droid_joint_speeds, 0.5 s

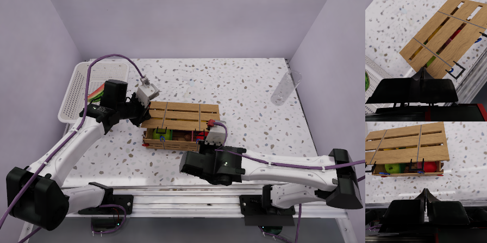R joints 78 77 61 -58 48 78, 155 -65 157, 77 2 -64, -7 -99 -11, 0. L joints -18 73 55 -27 24 23, 301 145 165, 49 -58 -64, -77 -64 -1, 0. Camera -118 14 850, 50 0 -87, 0 -100 0

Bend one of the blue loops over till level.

[-0.16, 0.16, 0.33, -0.05, -0.44, -0.30, 1.00, 0.03, 0.04, -0.26, 0.29, 0.07, 0.05, 1.00]
